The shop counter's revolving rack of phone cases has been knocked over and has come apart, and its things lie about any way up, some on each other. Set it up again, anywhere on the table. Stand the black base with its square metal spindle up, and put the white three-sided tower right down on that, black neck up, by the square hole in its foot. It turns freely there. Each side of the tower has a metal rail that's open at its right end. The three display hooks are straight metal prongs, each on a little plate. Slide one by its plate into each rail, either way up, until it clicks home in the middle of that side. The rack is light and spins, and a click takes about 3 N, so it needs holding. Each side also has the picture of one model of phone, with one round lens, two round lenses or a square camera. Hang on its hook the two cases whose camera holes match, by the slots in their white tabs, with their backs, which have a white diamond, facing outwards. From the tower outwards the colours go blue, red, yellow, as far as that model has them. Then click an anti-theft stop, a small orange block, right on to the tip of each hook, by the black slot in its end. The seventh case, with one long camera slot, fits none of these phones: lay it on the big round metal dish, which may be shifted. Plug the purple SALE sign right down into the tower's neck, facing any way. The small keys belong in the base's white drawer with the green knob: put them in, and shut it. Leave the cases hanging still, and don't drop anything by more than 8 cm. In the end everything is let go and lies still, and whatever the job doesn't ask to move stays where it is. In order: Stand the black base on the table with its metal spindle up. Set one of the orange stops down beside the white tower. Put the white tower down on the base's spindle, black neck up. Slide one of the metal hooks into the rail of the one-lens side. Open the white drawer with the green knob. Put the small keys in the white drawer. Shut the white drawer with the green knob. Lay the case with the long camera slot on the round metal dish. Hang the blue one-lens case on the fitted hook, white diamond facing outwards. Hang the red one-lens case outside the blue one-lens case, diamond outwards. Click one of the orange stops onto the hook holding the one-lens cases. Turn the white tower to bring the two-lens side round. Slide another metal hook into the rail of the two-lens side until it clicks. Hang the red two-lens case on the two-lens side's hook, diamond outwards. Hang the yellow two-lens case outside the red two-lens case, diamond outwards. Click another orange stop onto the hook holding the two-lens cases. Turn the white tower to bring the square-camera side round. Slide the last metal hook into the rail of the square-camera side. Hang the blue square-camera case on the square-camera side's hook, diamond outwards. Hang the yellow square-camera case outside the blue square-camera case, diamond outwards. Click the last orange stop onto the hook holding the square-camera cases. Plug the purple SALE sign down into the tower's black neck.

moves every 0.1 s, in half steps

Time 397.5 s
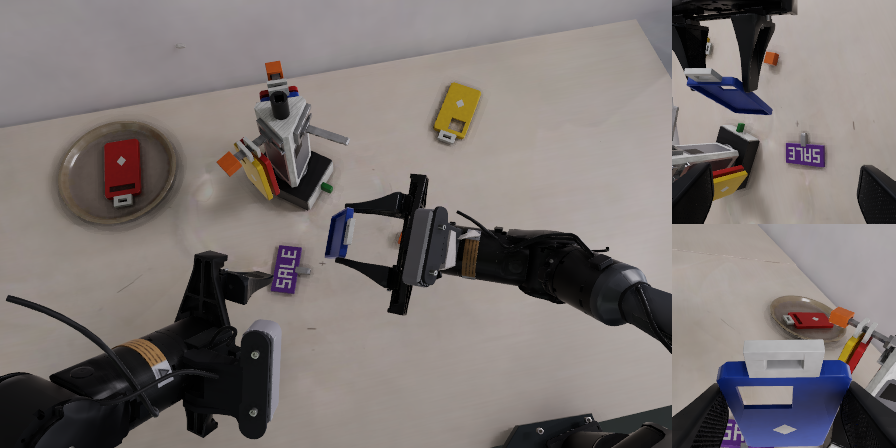C567 R506644305408529527519473595059 L483627274546576545488556418079

R531540576481510492490
R525532558485508495490
R527532559487508495490
R530536563485510495490
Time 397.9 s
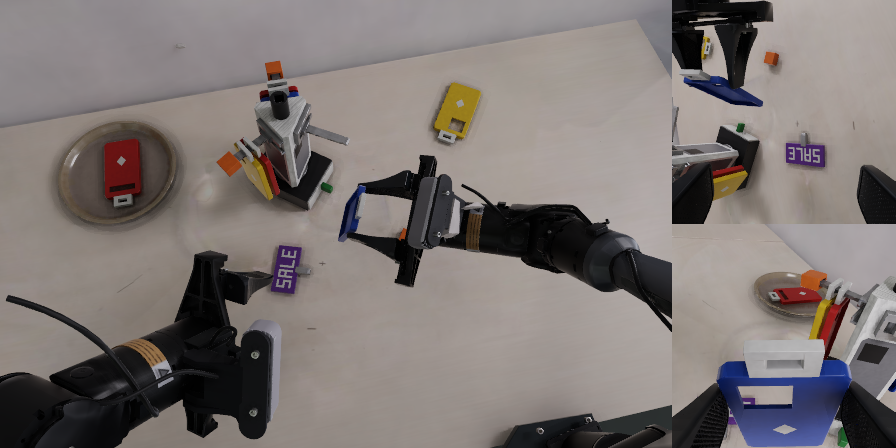C567 R510649313410534528522480596059 L483627274546576545488556418079

R536542575483512492490
R529532557487508493490
R529534559487508493490
R529540565487510493490
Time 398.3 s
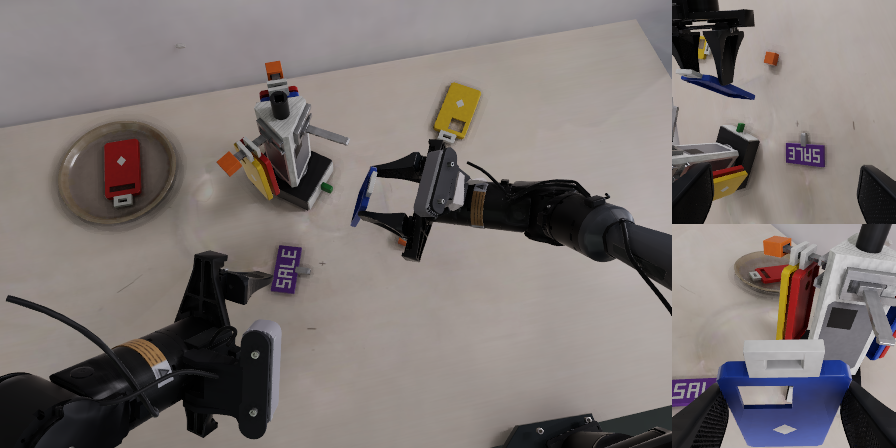C567 R514655324413539529527488596059 L483627274546576545488556418079

R534546574485512493490
R529536557487510493490
R513532554489508494490
R501530553491508494490
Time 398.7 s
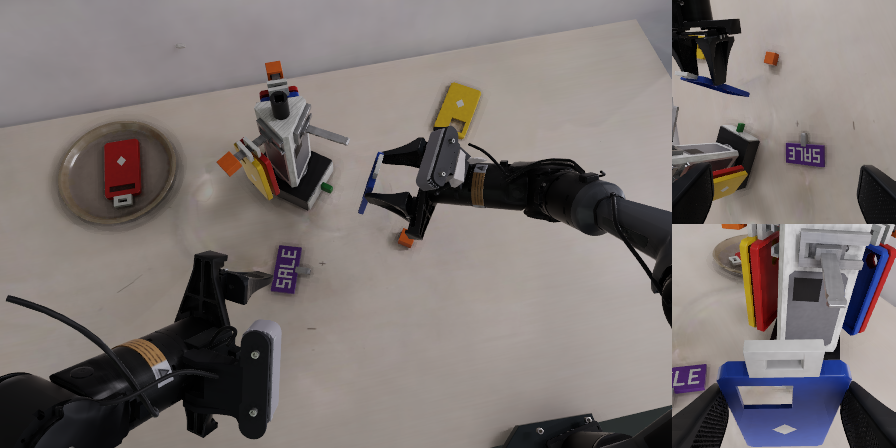C567 R517660332414543529530495595059 L483627274546576545488556418079

R494528556493508494490
R497524544495508493490
R492516531497506495490
R487510522499504496490
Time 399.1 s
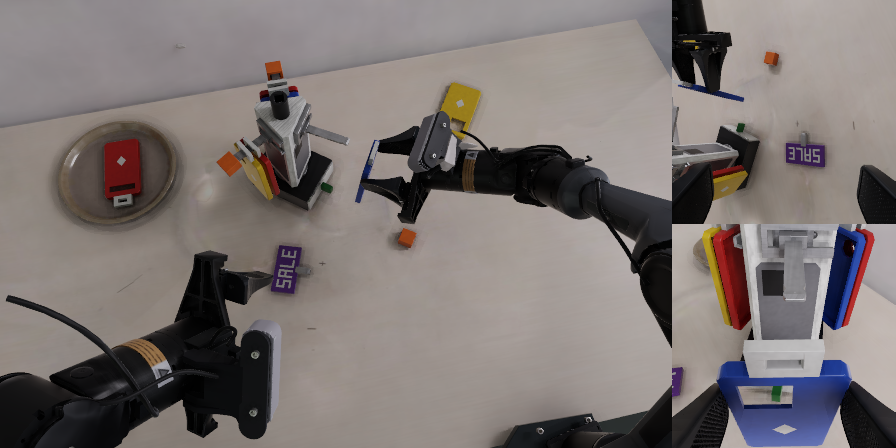C567 R516662338416544530533498594059 L483627274546576545488556418079

R482508519
R484506517
R486506518501504496490
R486506518501504496490
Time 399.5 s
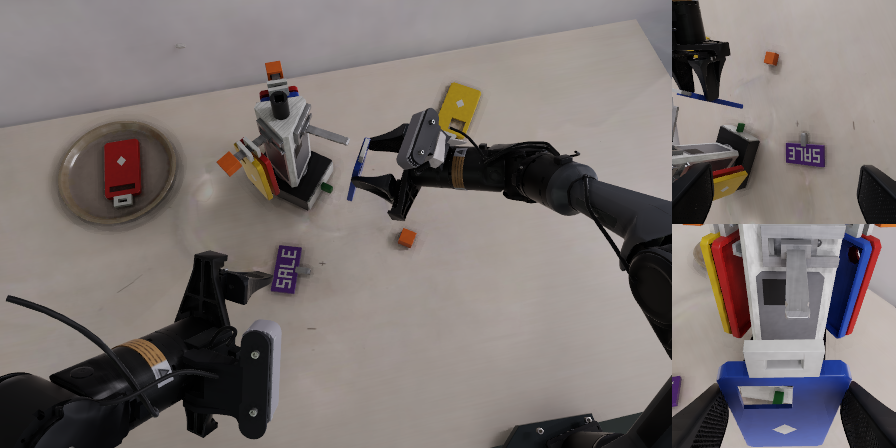C567 R513662339415544530532498595059 L483627274546576545488556418079

R488506518501504496490
R490504518501506496490
R497506516501506496490
R501506515
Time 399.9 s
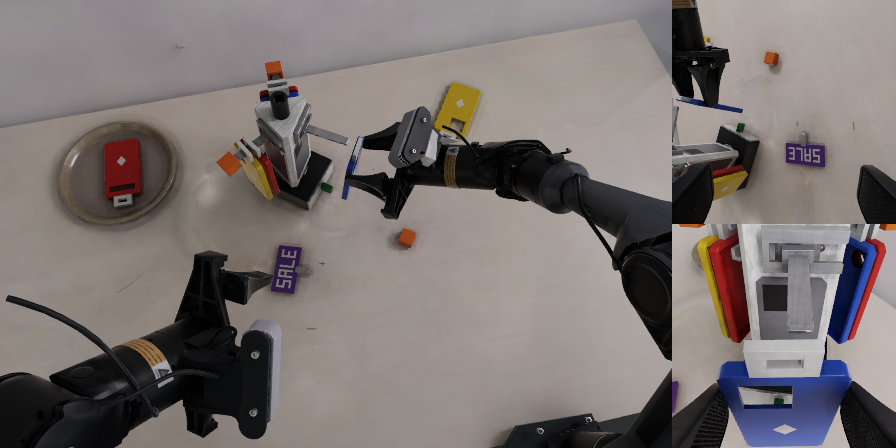C567 R510663339416545530532497595059 L483627274546576545488556418079

R503506515
R503504515
R503504513
R502504511
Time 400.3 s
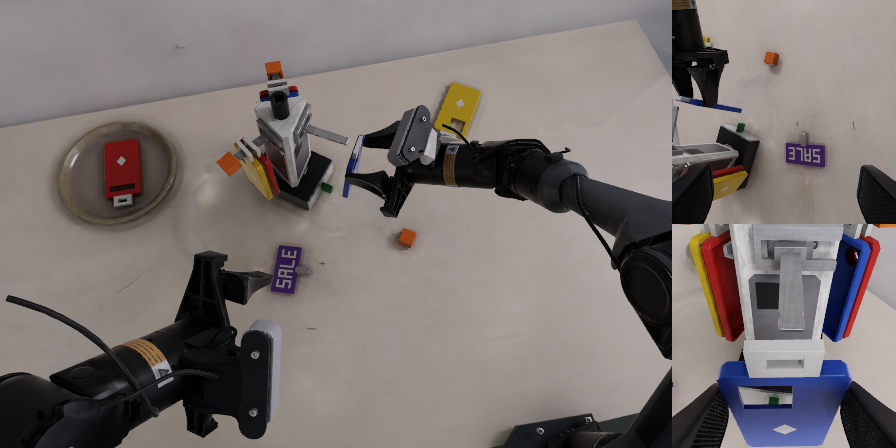C567 R511663341417546531533496594059 L483627274546576545488556418079

R501502506
hold
hold
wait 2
R498498502498498500490
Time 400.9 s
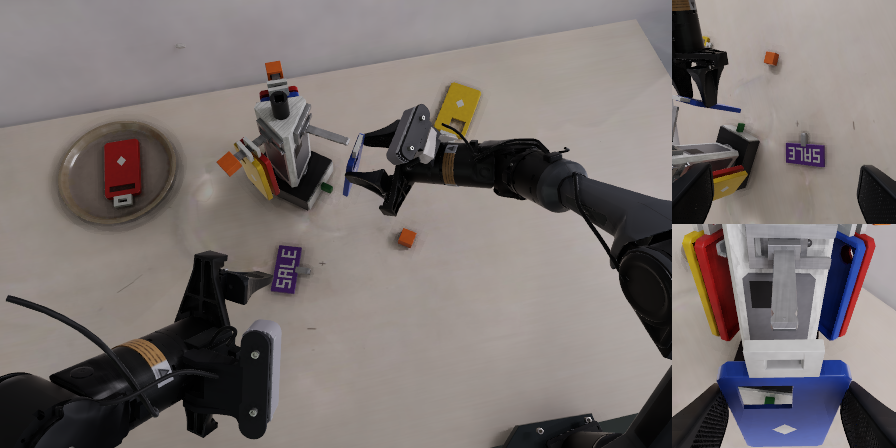C567 R511663341417546532534496594059 L483627274546576545488556418079

R494498501496498499490
R492496500494498499490
R490498498495498497490
R494502499
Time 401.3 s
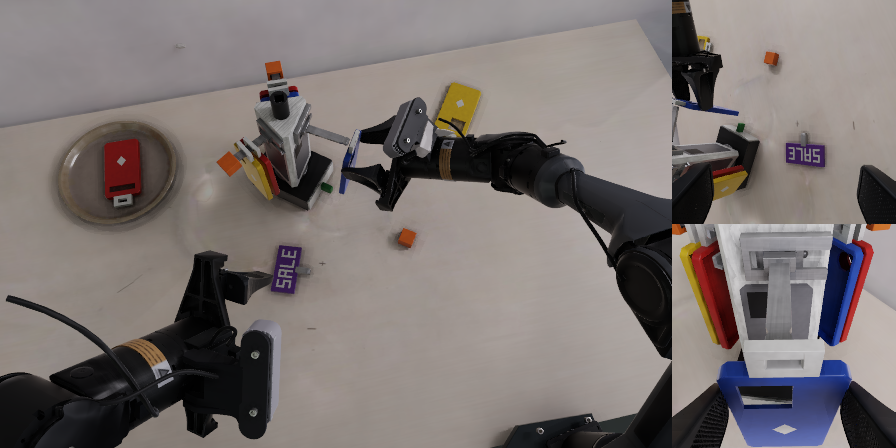C567 R509662342417546531535499594059 L483627274546576545488556418079

R498504498
R500504498
R500504498
R500504498
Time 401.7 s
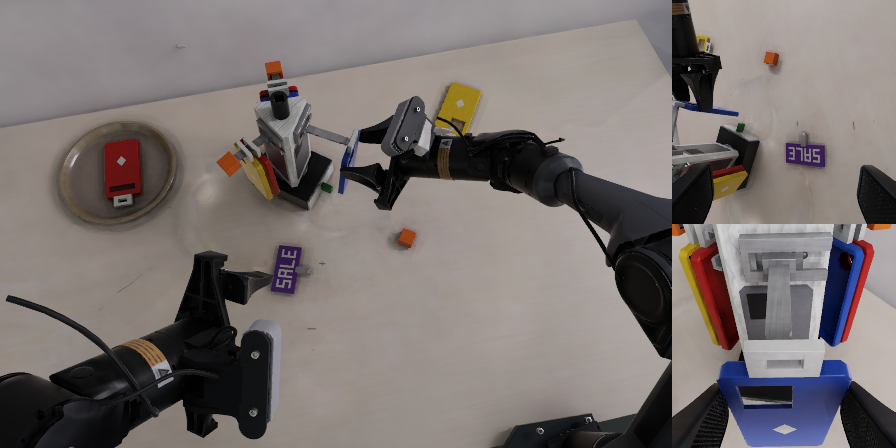C567 R509662342417547531535500594059 L483627274546576545488556418079

R501504496
R503504496
R500502498
hold
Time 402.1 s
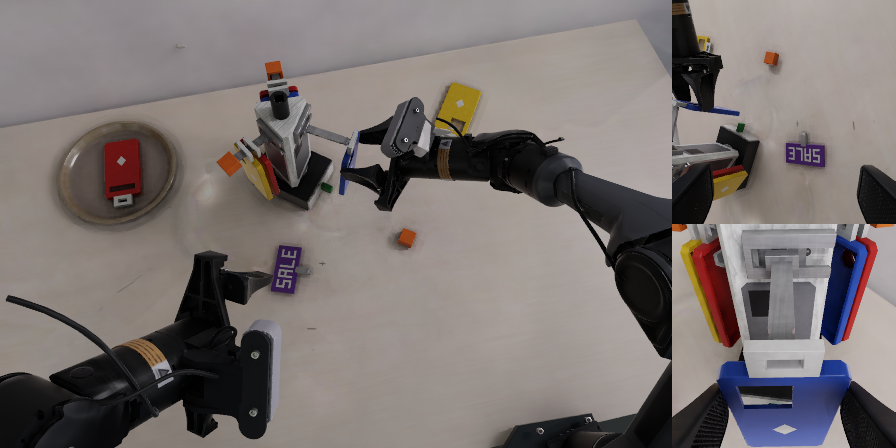C567 R509662342417548530534499594059 L483627274546576545488556418079

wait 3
R498500502
R496498501
R493498503
R493498505
R489498506
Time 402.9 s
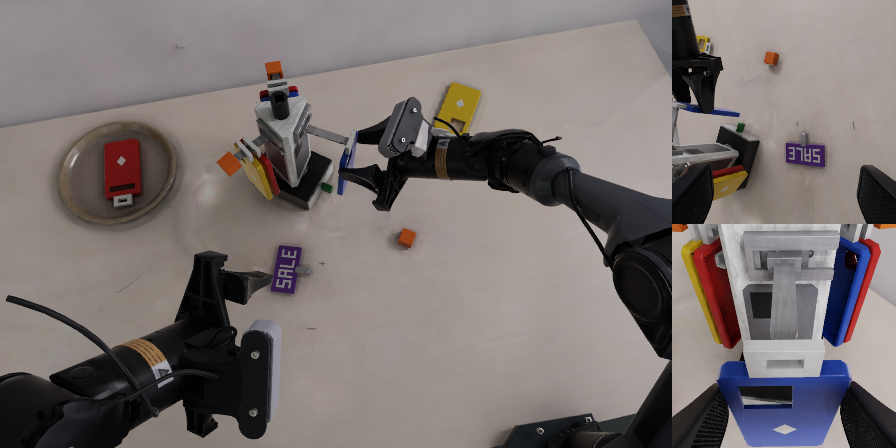C567 R508662342417548530534499594059 L483627274546576545488556418079

R487498505
R491498504
R495498503
R499500504
